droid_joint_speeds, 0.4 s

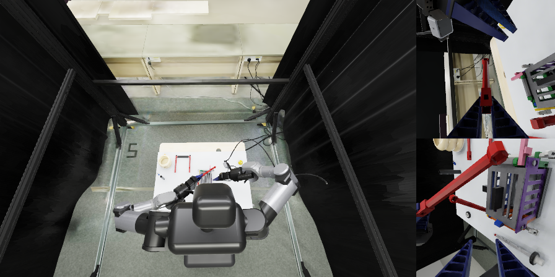R joints -84 -66 119 -106 -11 -21 41, 272 -66 201, 2 77 -64, 7 -64 -77, 31. L joints -15 61 -65 -129 -45 24 88, 295 29 243, 57 -72 -39, -40 16 -90, 13. Camera 40 -1 1440, 42 -1 -91, -2 -100 1

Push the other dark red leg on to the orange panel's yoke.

[-0.02, 0.15, 0.00, 0.56, 0.03, -0.74, 0.77, 0.71, 0.17, -0.13, 0.18, 0.13, -0.31, -0.29, -0.12, 1.00]
